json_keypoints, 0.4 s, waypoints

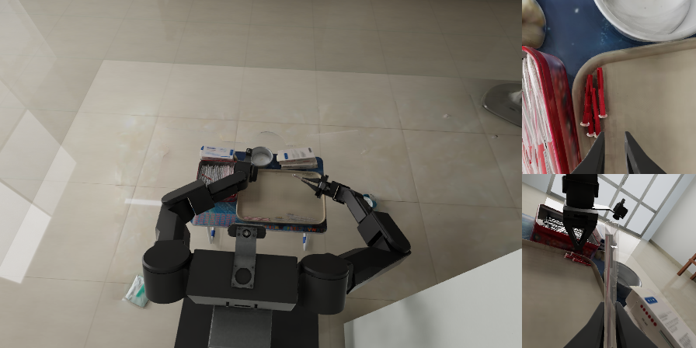R 494 -198 123, 37 93 -4, 83 -30 48, 8. L 531 51 58, 34 -3 -94, -10 -99 0, 15. Camera -180 -43 1248, 52 2 -85, 7 -100 1
{"right": {"points": [450.1, -310.1, 127.2, 482.2, -194.1, 115.8, 505.7, -202.8, 129.3]}, "left": {"points": [490.0, 55.6, 170.9, 529.0, 33.8, 58.1, 532.6, 69.0, 58.1]}}

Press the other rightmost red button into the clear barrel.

{"right": {"points": [447.9, -315.6, 125.8, 482.8, -200.8, 114.0, 503.3, -208.4, 125.7]}, "left": {"points": [495.2, 58.5, 155.5, 533.9, 38.0, 42.3, 536.4, 74.2, 42.4]}}
